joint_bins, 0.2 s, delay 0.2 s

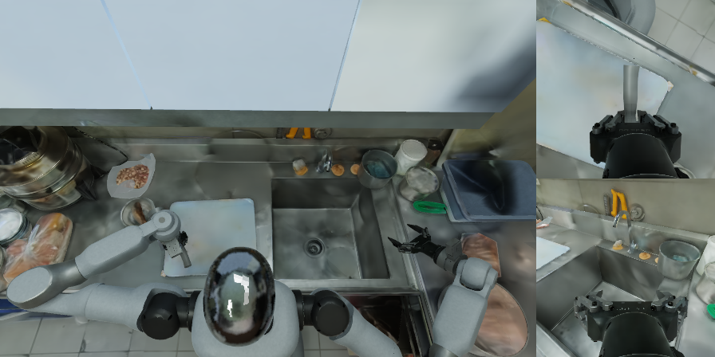R joints -130 35 107 92 40 -22 -75, 308 -570 217, 70 43 -57, 52 -86 -1, 102. L joints 106 7 -66 -139 5 -6 85, 273 291 121, 9 5 -99, -47 88 1, 24. Camera -97 -39 1279, 52 -2 -86, -1 -100 2

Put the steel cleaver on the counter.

128 128 128 128 128 128 128 255 35 193 243 134 119 107 59 0
